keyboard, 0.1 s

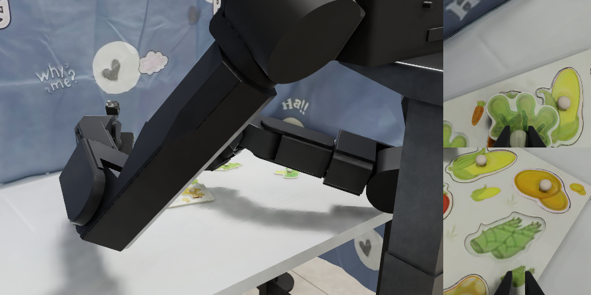R -55 463 1052, -60 70 40, 56 0 83, 8. L -241 453 1059, 2 70 71, 100 0 -2, 13. Camera 510, 0 37 93, 100 0 0

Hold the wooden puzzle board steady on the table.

R> a1 f2 s2 L> a12 f1 s1 x9
